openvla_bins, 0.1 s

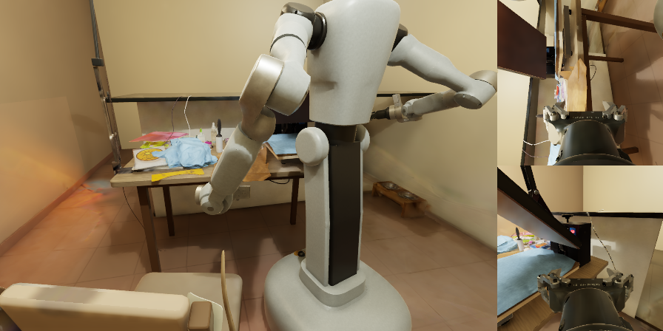R 608 -270 1353, -73 4 68, 65 -26 71, 102. L -38 64 966, 20 -9 98, 0 100 9, 87. Camera 405, 0 -94 -34

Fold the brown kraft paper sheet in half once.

128 128 128 128 128 128 255 128 126 136 129 128 128 218
